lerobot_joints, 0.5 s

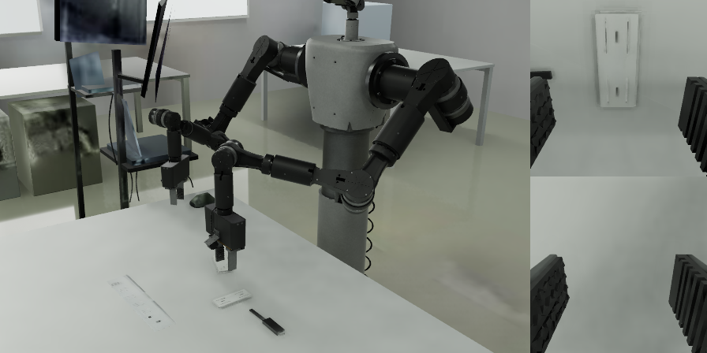R joints -62 75 75 -98 23 120 71, 498 -308 88, 1 0 -100, -79 -62 -1, 47. L joints -137 -86 144 -71 -39 99 -49, 624 243 124, 0 0 -100, 1 -100 0, 56. Camera 1333 1479 882, -53 -78 -34, -83 56 0
{"right_j1.pos": -62.3, "right_j2.pos": 74.7, "right_j3.pos": 74.8, "right_j4.pos": -97.8, "right_j5.pos": 23.5, "right_j6.pos": 119.5, "right_j7.pos": 70.8, "right_grip.pos": 58, "left_j1.pos": -137.3, "left_j2.pos": -85.9, "left_j3.pos": 143.5, "left_j4.pos": -70.8, "left_j5.pos": -39.0, "left_j6.pos": 99.0, "left_j7.pos": -48.9, "left_grip.pos": 70}

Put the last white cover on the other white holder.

{"done": true}
